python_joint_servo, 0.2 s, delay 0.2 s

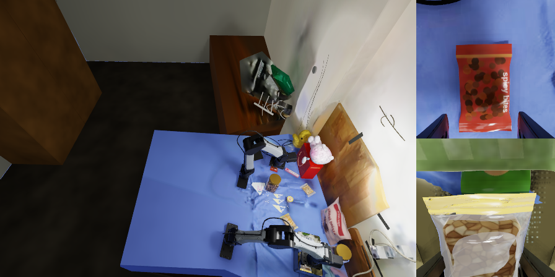R joints 3 133 107 -65 1 -90, 443 -214 28, -1 -3 -100, 100 4 -1, 53. L joints 22 82 44 -45 -18 -63, 206 369 52, 0 33 -95, 100 -6 -2, 55. Camera -34 -550 1382, -19 59 -78, 95 30 0
right.servo_j([0.048, 2.313, 1.871, -1.138, 0.026, -1.563])
right.gripper.move(0.053)
left.servo_j([0.387, 1.425, 0.766, -0.781, -0.308, -1.103])
left.gripper.move(0.055)

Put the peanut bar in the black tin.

right.servo_j([0.041, 2.324, 1.865, -1.127, 0.009, -1.583])
right.gripper.move(0.051)
left.gripper.move(0.056)
